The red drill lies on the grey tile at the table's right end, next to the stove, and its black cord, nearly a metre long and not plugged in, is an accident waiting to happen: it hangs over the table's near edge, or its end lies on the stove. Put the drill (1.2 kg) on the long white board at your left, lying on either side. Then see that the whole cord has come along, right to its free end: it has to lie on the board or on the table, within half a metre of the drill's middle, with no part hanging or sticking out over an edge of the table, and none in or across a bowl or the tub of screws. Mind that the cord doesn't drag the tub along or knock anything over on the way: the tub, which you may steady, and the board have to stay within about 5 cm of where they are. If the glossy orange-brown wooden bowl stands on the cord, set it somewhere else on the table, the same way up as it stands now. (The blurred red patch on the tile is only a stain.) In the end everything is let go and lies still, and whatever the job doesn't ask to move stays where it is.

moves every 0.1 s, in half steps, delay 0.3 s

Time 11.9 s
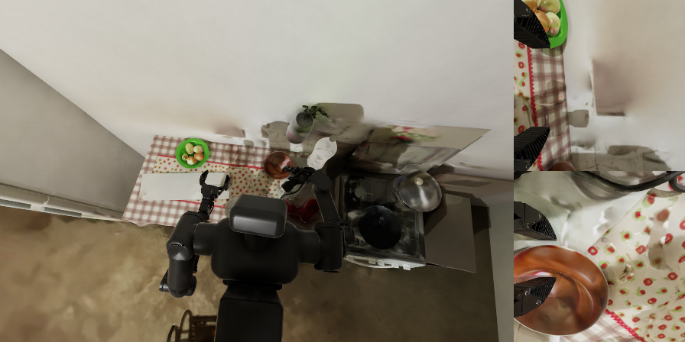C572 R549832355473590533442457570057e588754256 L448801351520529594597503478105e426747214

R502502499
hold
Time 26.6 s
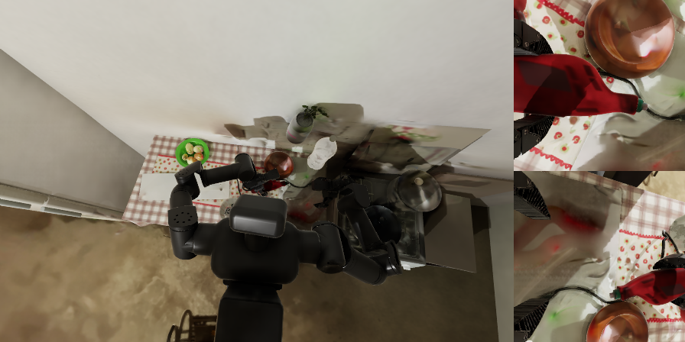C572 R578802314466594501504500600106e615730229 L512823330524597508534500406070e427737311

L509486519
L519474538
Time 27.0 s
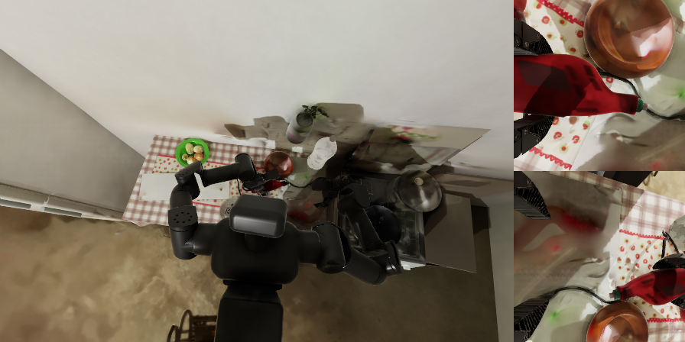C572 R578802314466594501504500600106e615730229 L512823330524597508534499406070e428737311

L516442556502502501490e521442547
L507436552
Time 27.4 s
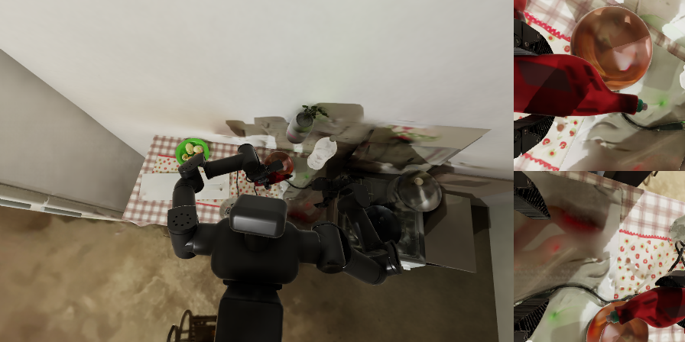C572 R578802314466594501504500600106e615730229 L517814339525597508534499406070e433730318

L494436530e495442528
L493444525e493438527
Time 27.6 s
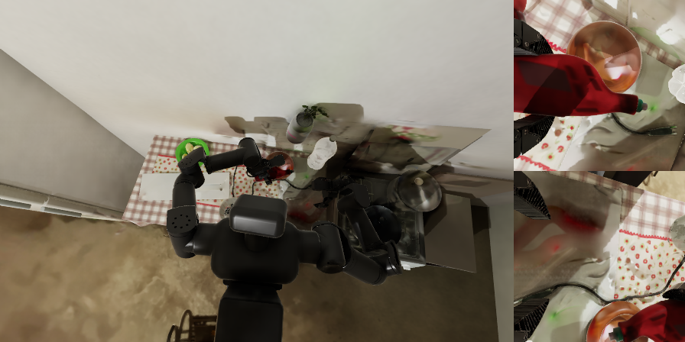C572 R578802314466594501504500600106e615730229 L517807344524597508533500406070e434725321

L489472520
L489494511
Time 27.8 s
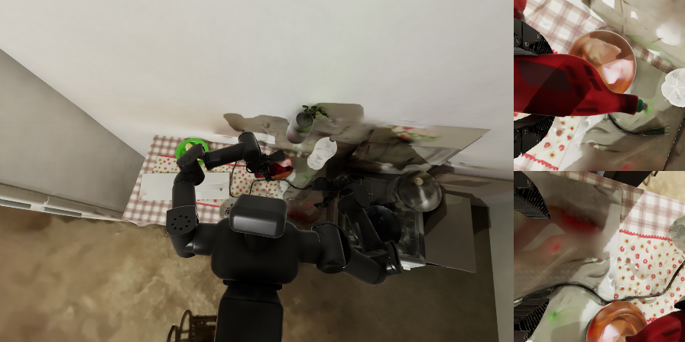C572 R578802314466594501504500600106e615730229 L517800347525597508533499406070e434721324

L494504498
L494504498
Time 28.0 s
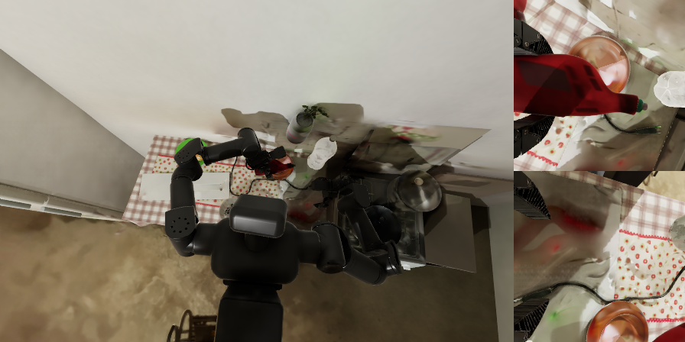C572 R578802314466594501504500600106e615730229 L517795349525596508533500406070e434716326

L496504499
L496504499
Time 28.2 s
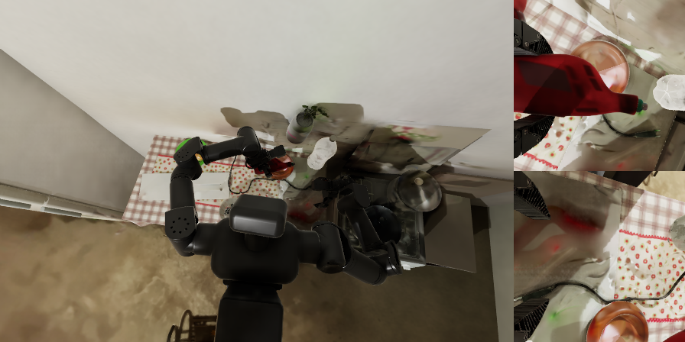C572 R578802314466594501504500600106e615730229 L517795349525596509533500406070e433715326

L496504499
L496502499
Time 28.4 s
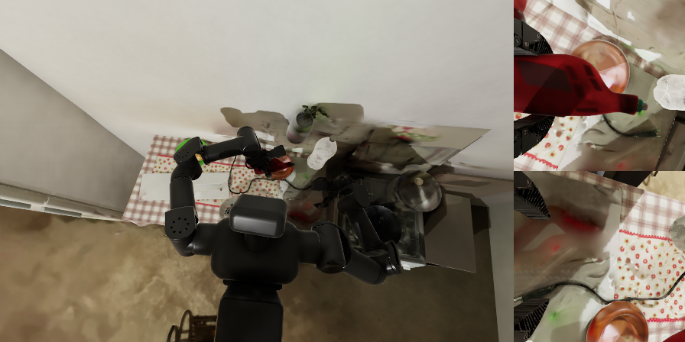C572 R578802314466594501504500600106e615730229 L517795349525596509533500406070e433715326

hold
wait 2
L470494504
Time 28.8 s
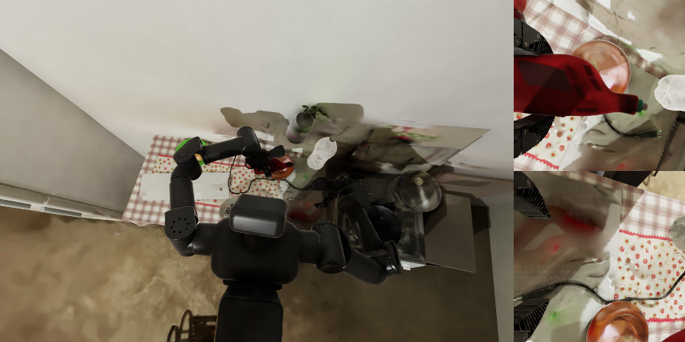C572 R578802314466594501504500600106e615730229 L516795349524597509533500406070e433715326

L440486509
L411478518
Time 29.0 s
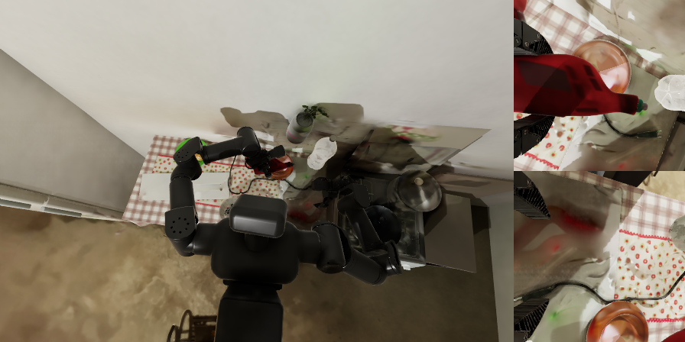C572 R578802314466594501504500600106e615730229 L516795349524597509533500406070e433715326

L403468522502498499490e409450491
L399466521e407444484
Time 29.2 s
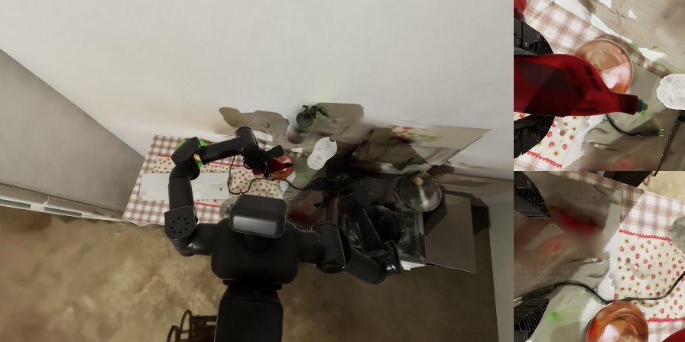C572 R578802314466594501504500600106e615730229 L512795349524597508533499406070e429714326

L395470522504498501490
L395472516
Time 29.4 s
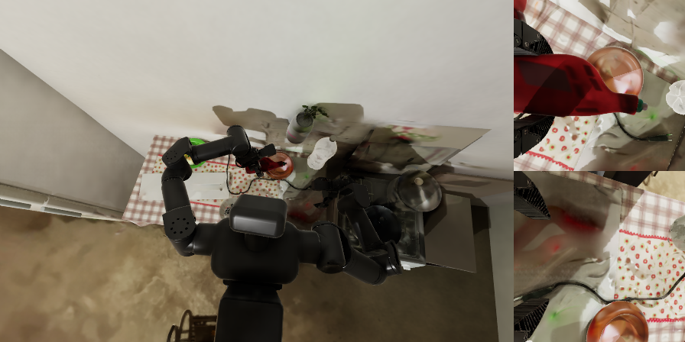C572 R578802314466594501504500600106e615730229 L500792351525597507534499406070e418710324

L396470510500498500490
L397468508502496501490
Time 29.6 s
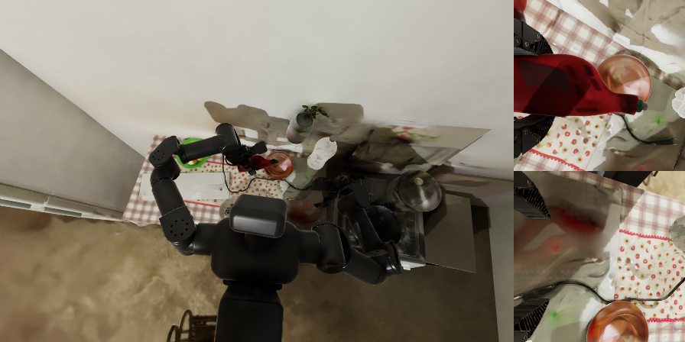C572 R578802314466594501504500600106e615730229 L492790352525597508534499406070e411706322

L397468508504494501490
L397468500502494501490
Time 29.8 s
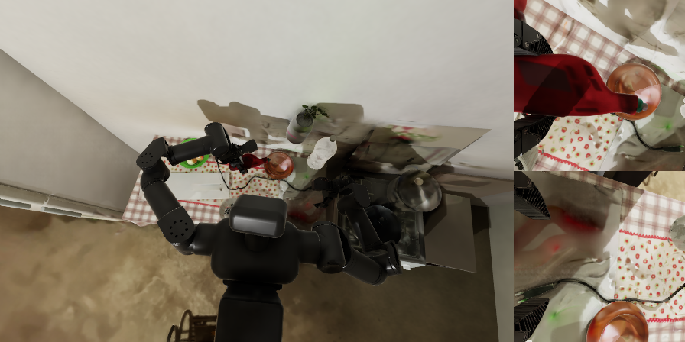C572 R578802314466594501504500600106e615730229 L481788353524597508535499406070e403703318

L396468495
L395470489502494501490
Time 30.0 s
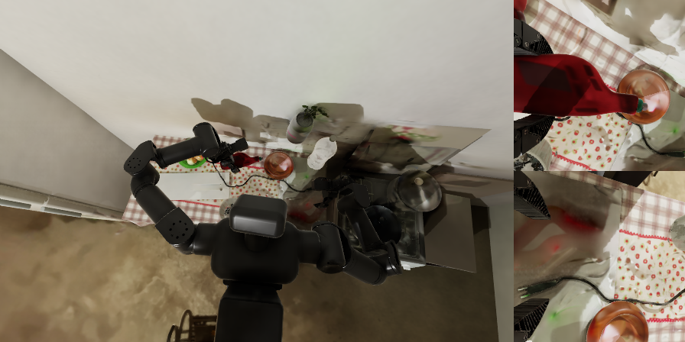C572 R578802314466594501504500600106e615730229 L470785353524597508536499407070e395699313

L397472481502492501490
L403474468502492499490
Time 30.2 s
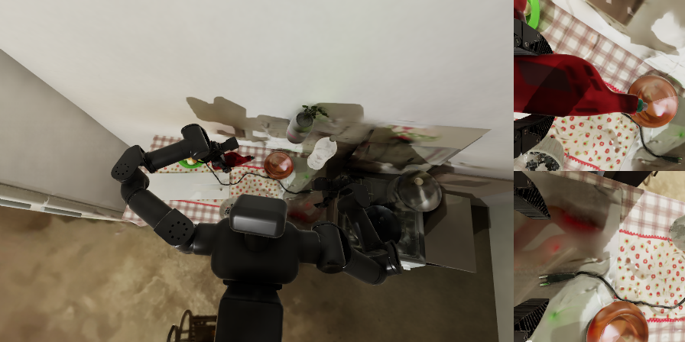C572 R578802314466594501504500600106e615730229 L460782352524597509538499407070e387696307

L404474462502492499490
L409478453502492501490
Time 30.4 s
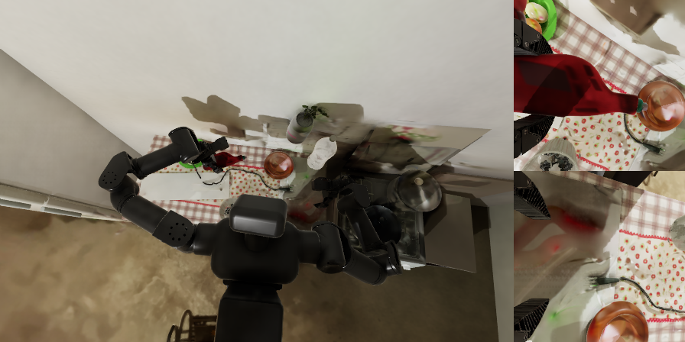C572 R578802314466594501504500600106e615730229 L446778350523597509541499409070e379692296

L412480448502492501490
L432484453500494500490
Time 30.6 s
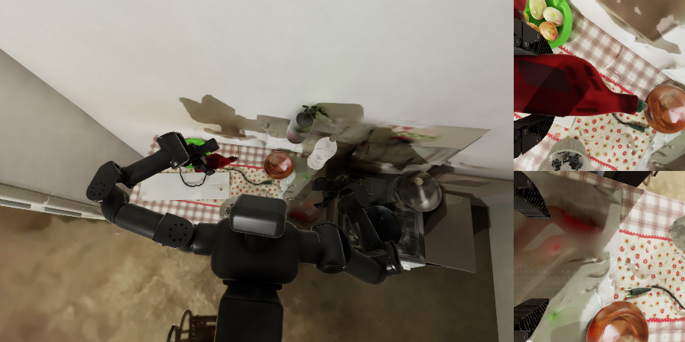C572 R578802314466594501504500600106e615730229 L439777347524597510542499409070e375691288

L444490462502494501490
L474494483
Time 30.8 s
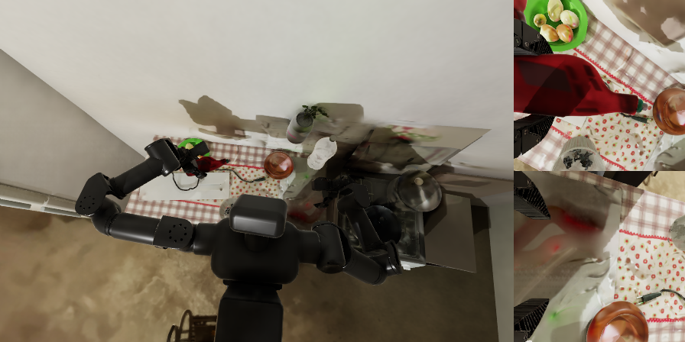C572 R578802314466594501504500600106e615730229 L429775342523597511545499411070e370689278

L489500493
hold
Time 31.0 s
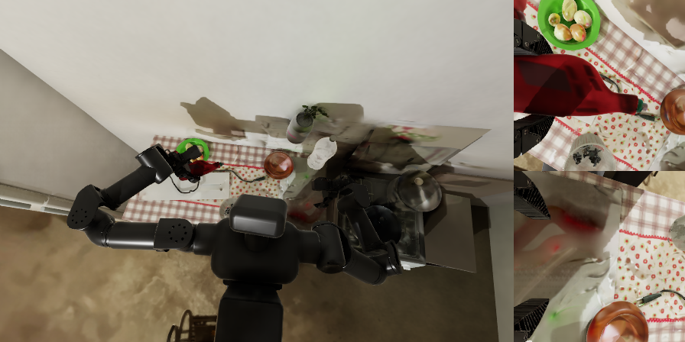C572 R578802314466594501504500600106e615730229 L422773337523597512547500412070e368688267

hold
hold
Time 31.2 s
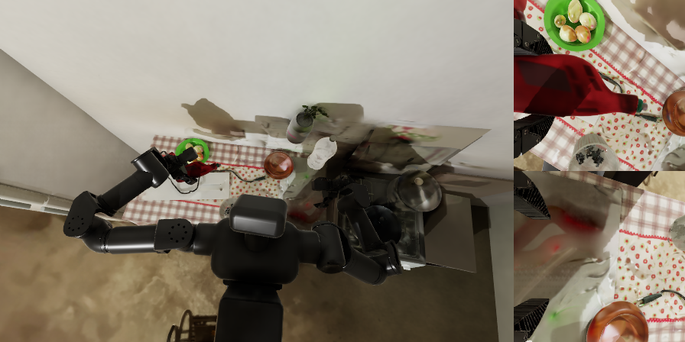C572 R578802314466594501504500600106e615730229 L420773336523597512548500412070e368687264

L468506496
L437512489
